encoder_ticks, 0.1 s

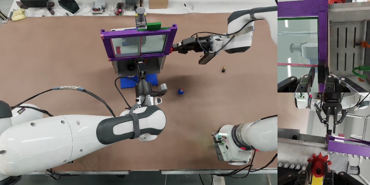R joints 15 6 -3 -137 95 93 116, 422 -158 326, -12 99 0, -17 -2 99, 24. L joints 52 -25 -135 -124 86 96 -50, 322 22 356, 99 13 11, 11 1 -99, 21. Camera -51 23 935, 35 0 -94, 0 -100 -1
2215,2118,2014,485,3133,3101,3368,24,2637,1769,511,642,3022,3145,1477,21

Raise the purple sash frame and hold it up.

2228,2116,2025,488,3149,3120,3369,0,2651,1761,504,639,3017,3181,1471,21
